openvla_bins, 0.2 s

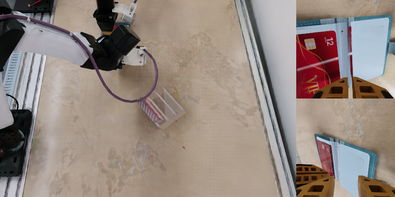R -99 -167 870, 5 -35 94, -9 93 35, 24. L -138 -234 910, 0 72 70, -8 70 -71, 0. Camera 753, 1 -44 -90

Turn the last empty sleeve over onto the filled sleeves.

128 131 129 128 128 128 64 128 130 132 129 127 127 0
